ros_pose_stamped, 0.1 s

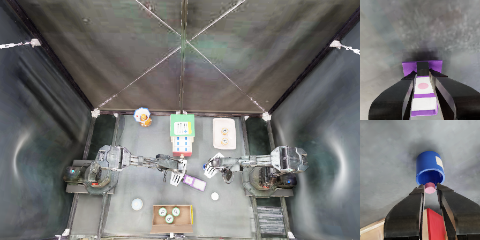R 67 -158 57, 14 21 -97, -81 59 1, 12. L 3 -15 32, -7 -20 -98, 93 -36 0, 14. Camera -212 17 1258, 43 -1 -90, 1 -100 1
right_pose: {position: {x: 0.0666, y: -0.1577, z: 0.0566}, orientation: {x: -0.448, y: 0.885, z: 0.061, w: 0.111}}
right_gripper: {position: 0.0118}
left_pose: {position: {x: 0.0033, y: -0.0147, z: 0.0316}, orientation: {x: 0.821, y: 0.561, z: -0.088, w: 0.062}}
left_gripper: {position: 0.0136}

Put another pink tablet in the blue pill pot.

right_pose: {position: {x: 0.0665, y: -0.1596, z: 0.0527}, orientation: {x: -0.448, y: 0.885, z: 0.058, w: 0.108}}
right_gripper: {position: 0.0078}
left_pose: {position: {x: 0.0033, y: -0.0148, z: 0.0315}, orientation: {x: 0.821, y: 0.560, z: -0.088, w: 0.063}}
left_gripper: {position: 0.0000}
